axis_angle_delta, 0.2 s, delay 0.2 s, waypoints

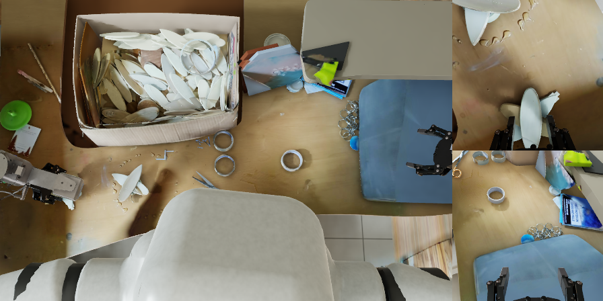R 284 -408 152, 36 61 -71, 93 -33 18, 69. L 210 409 22, -6 -21 -98, -97 26 0, 44. Camera 52 6 1021, 25 0 -97, 1 -100 0

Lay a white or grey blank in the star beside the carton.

right position: 0.0 0.0 0.0; rotation: -0.57 0.08 0.81 0.6; gripper: 7.0
left position: 0.0 0.1 0.1; rotation: 0.50 -0.76 -0.41 0.3; gripper: 0.0
